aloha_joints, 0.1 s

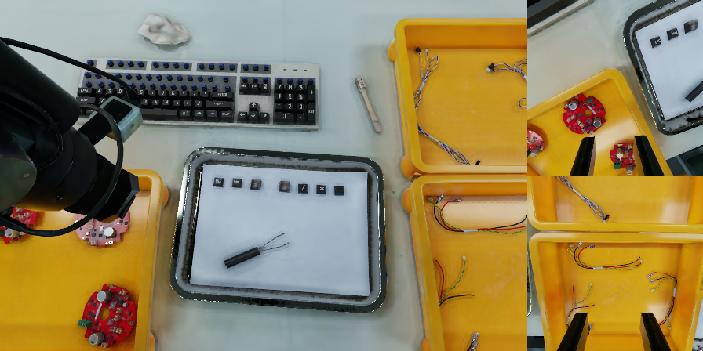R joints 0 -41 -29 -133 -52 108 -80, 213 -394 191, 13 0 -99, 2 -100 1, 45. L joints -26 44 -15 -134 43 109 68, 250 212 152, 6 -4 -100, -46 -89 0, 33. Camera 139 4 604, 29 1 -96, 0 -100 -1
[-0.450, 0.776, -0.270, -2.331, 0.759, 1.901, 1.188, 0.72, 0.002, -0.717, -0.514, -2.329, -0.911, 1.889, -1.396, 1.00]

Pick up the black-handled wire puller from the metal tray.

[-0.644, 0.758, -0.597, -2.359, 0.751, 1.911, 1.125, 0.72, 0.002, -0.717, -0.514, -2.329, -0.911, 1.889, -1.396, 1.00]
